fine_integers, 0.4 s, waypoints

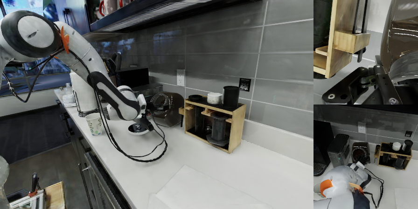R 737 177 140, 98 -18 -9, 16 96 -21, 18. Camera 228 -463 445, 51 79 -34, 83 -56 -6
73668,17689,13997,-233,16697,-3037,1817

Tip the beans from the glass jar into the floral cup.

73546,18432,18242,-34,15454,-2807,6
